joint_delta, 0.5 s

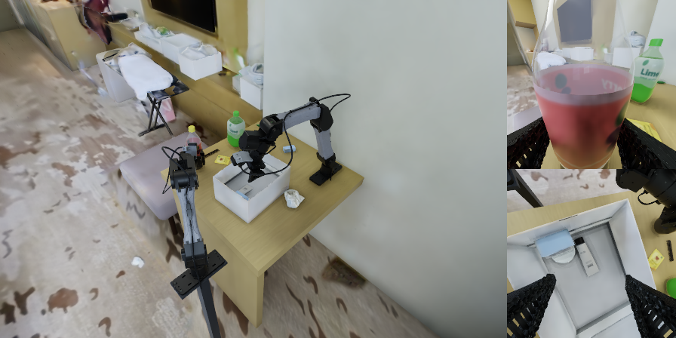R joints 75 109 105 -63 11 -1, 146 23 185, 29 30 -91, 93 -32 19, 93. L joints -31 134 71 62 12 2, 503 57 111, 73 -68 -2, -68 -73 -3, 74. Camera -546 628 1040, 54 -51 -67, -68 -73 0

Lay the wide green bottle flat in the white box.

R420339303632604534501 L500439504421500504485
